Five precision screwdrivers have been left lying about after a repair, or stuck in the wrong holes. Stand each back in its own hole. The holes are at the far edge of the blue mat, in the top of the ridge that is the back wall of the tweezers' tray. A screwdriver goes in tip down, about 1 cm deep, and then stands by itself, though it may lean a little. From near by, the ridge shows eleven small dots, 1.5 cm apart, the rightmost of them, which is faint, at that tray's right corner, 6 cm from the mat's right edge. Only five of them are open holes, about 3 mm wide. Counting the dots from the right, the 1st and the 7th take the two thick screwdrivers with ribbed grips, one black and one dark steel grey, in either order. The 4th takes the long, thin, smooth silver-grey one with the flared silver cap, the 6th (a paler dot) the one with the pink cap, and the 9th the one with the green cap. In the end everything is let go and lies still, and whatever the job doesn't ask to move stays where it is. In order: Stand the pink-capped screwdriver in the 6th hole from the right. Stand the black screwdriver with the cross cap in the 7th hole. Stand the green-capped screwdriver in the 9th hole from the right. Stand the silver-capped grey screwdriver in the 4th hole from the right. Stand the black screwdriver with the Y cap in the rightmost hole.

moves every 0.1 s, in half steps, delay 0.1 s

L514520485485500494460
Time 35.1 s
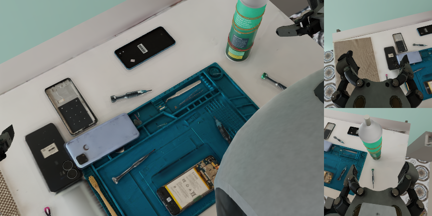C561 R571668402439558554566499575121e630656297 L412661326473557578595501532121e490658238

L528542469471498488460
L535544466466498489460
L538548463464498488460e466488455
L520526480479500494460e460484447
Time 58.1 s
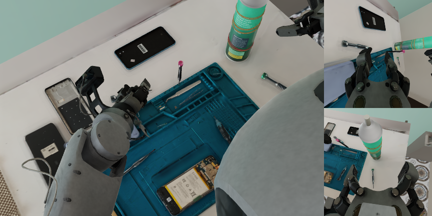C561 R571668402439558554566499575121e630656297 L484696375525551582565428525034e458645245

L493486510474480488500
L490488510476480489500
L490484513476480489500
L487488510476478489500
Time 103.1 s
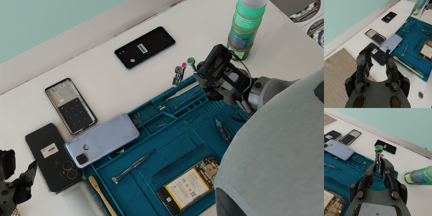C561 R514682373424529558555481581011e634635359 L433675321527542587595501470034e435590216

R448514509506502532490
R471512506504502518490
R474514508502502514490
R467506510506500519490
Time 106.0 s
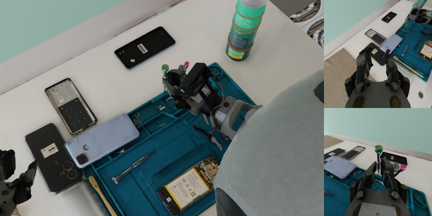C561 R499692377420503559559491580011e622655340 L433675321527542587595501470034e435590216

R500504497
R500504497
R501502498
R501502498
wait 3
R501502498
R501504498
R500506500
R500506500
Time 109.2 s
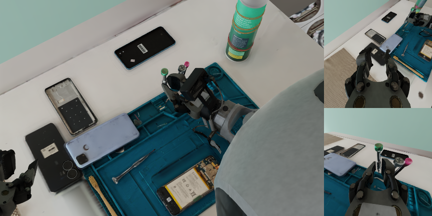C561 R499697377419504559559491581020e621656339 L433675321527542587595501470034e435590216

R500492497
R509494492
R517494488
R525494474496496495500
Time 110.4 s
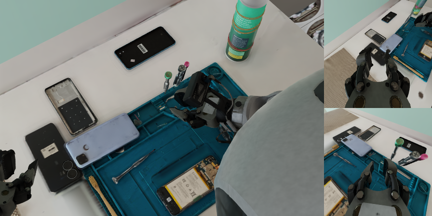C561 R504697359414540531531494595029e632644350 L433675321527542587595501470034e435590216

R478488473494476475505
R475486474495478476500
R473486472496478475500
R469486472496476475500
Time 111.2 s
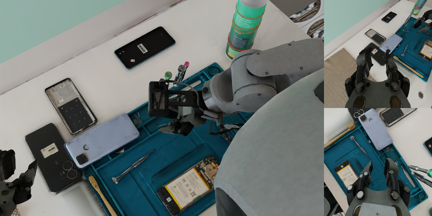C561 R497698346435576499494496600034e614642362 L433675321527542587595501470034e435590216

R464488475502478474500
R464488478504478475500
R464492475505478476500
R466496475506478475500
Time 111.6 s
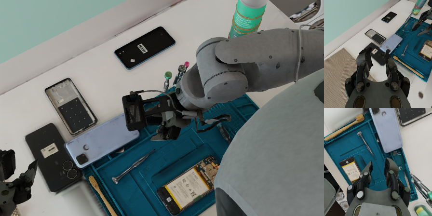C561 R492698341453588491478498597034e598642364 L433675321527542587595501470034e435590216

R466496472508476473500
R465498474509476474500
R466498472511476476500
R469502472512478474500e398454493
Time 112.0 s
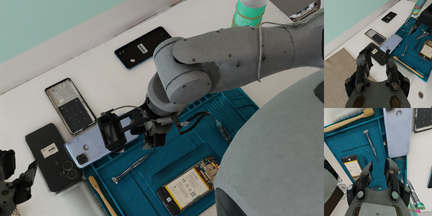C561 R488699336474596490461499592034e579638363 L433675321527542587595501470034e435590216

R469504472512478474500e397446488
R469506482518476476500
R470510480518476476500
R474514475517478478500
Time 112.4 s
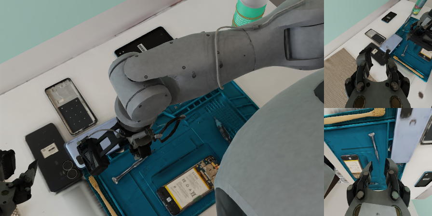C561 R483702331495600497446500584034e560630358 L433675321527542587595501470034e435590216

R478514479514480481500e424456455
R485512484511486486500e442454467
R486508502510492493500
R490510500507494498500
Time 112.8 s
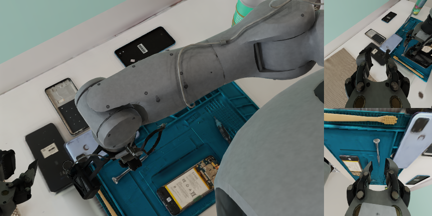C561 R481705328506600505437500578034e548624350 L433675321527542587595501470034e435590216

R494510498
R495510496501498498500e482478491
R497512498502498497500e479472492
R492508507508496499500
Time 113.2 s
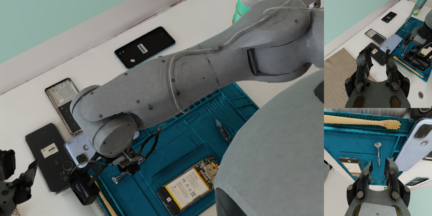C561 R480708327508599506436501577034e546622348 L433675321527542587595501470034e435590216

R494508501506496499500
R497504498
hold
hold
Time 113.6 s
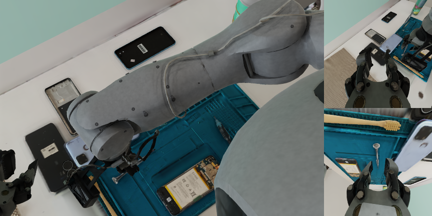C561 R480709327509599508435499576034e544621346 L433675321527542587595501470034e435590216

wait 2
R498504499499500502500
R498508496498498503500
R501510498
R502510497496498502500
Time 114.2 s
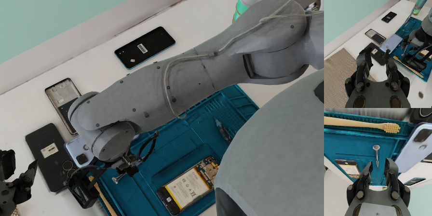C561 R479710327507599507434499575034e544621346 L433675321527542587595501470034e435590216

R501512496e500490507
R502512497498498503500e500488507
R500508503
R502508501
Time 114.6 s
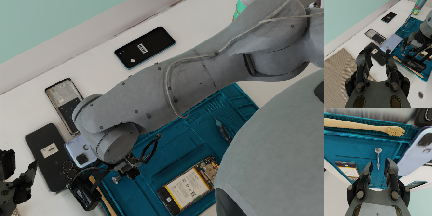C561 R480712326505600505433499574034e544620347 L433675321527542587595501470034e435590216

R502510501
R500512500
R500510500
R500508500
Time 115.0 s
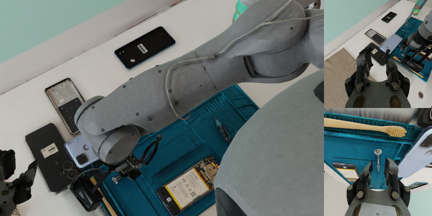C561 R480714326505600505433499574034e544621346 L433675321527542587595501470034e435590216

R500506500
hold
R500504500
R500504500
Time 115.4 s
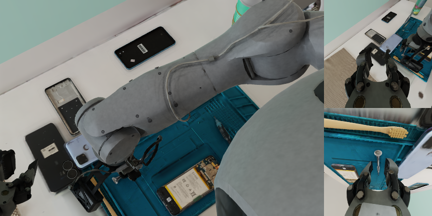C561 R480715326505600505433499574034e544621346 L433675321527542587595501470034e435590216

R500504500
R500500500
hold
R500498500
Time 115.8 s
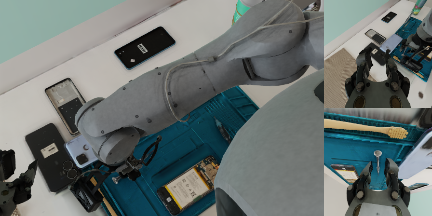C561 R480715326505600505433499574035e544621346 L433675321527542587595501470034e435590216

R500496500
hold
hold
R502500501500500500465
R502500501500500500465
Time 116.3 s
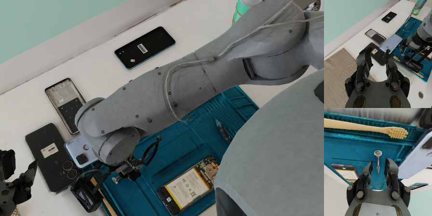C561 R480715326505600505433499574021e544621346 L433675321527542587595501470034e435590216

R500500500500500500480
R500500500500500500495
hold
hold
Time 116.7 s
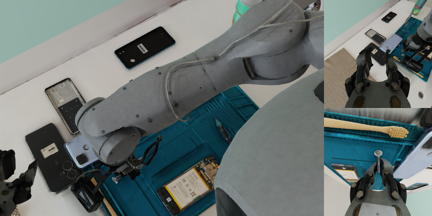C561 R480715326505600505433499574006e545621347 L433675321527542587595501470034e435590216

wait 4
R502494501
R500488503499502502496
R502478504498504506496
R504472505498502506496
R507468510497502508496
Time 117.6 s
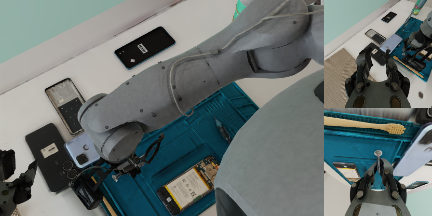C561 R481711327502600505434498575006e547620351 L433675321527542587595501470034e435590216

R508464516496506512496
R513462522494508518496
R515462526492510521496e551472568
R522466534493510522496e563474570
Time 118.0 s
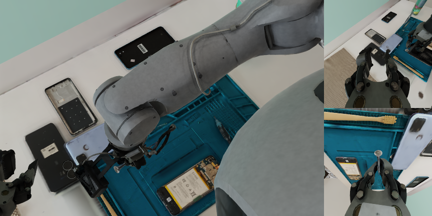C561 R482704329490600500439494579006e555617362 L433675321527542587595501470034e435590216

R529468542495510524496
R533472542491512526496
R532472544491514526496
R536476549491514526496
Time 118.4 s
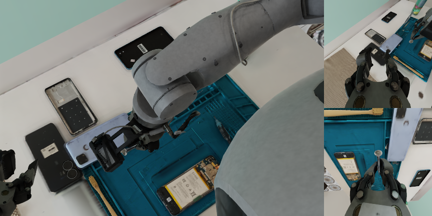C561 R488698337472596497448488584006e571614374 L433675321527542587595501470034e435590216

R536476549491514528496
R539480552491516528496
R541482548490514527496
R543486550490514527496e615516506
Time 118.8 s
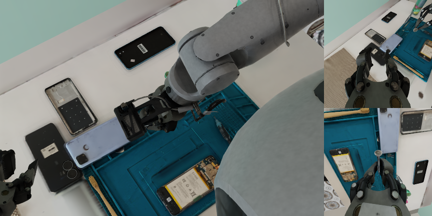C561 R494693346452587494459484590006e592614380 L433675321527542587595501470034e435590216

R542486551491516526496e615516496
R543490550489516524496
R543490550490514527496
R543492552490514527496
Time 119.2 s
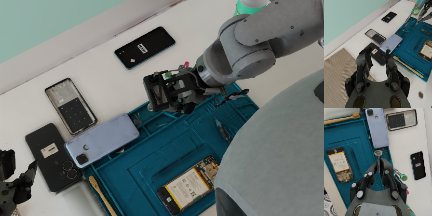C561 R500689356434575494472483594006e613615379 L433675321527542587595501470034e435590216

R544494551491514526496
R543494552491514526496
R544494551491514526496
R544494555491516526496
